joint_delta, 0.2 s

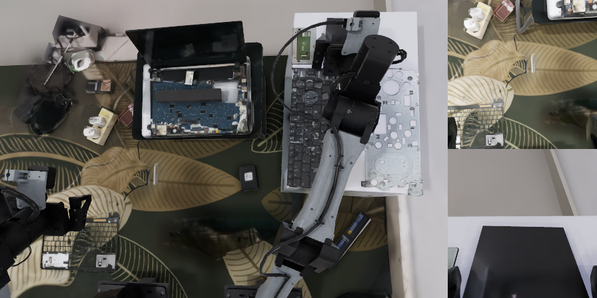R joints -21 135 137 -34 -15 -9, 622 -376 403, 86 -5 -51, -6 -100 0, 97. L joints 12 78 97 -84 5 12, 279 225 444, 43 -1 -90, -3 -100 -1, 98. Camera 282 -194 1091, 15 12 -98, 0 -99 -12

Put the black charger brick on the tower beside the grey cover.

R500496503521500500501
